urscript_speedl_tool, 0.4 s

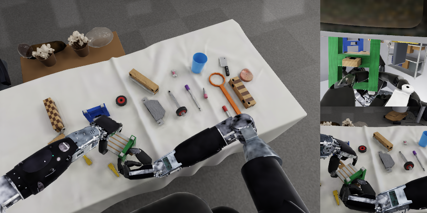R -125 702 162, -84 8 54, -53 5 -84, 15, tips 27 23 142, 16 61 140, 2 26 75, -14 30 76, -32 34 79. L -164 713 224, 1 100 -3, 46 2 89, 73, tips -15 -1 142, -7 95 137, 6 33 70, 22 35 69, 39 39 69. Camera 764, 1 89 45, 100 -1 0

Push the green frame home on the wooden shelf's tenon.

speedl(in_tool([0.000, 0.000, 0.000, 0.00, 0.00, 0.00]), a=5) # right
rq_move(255) # right
set_thumb([0.000, 0.000, 0.000]) # right
set_index([0.000, 0.000, 0.000]) # right
set_middle([0.000, 0.000, 0.000]) # right
set_ring([0.000, 0.000, 0.000]) # right
set_little([0.000, 0.000, 0.000]) # right
speedl(in_tool([-0.001, 0.000, -0.026, 0.00, 0.00, 0.00]), a=5) # left
rq_move(58) # left
set_thumb([0.000, 0.000, 0.000]) # left
set_index([0.000, 0.000, 0.000]) # left
set_middle([0.000, 0.000, 0.000]) # left
set_ring([0.000, 0.000, 0.000]) # left
set_little([0.000, 0.000, 0.000]) # left
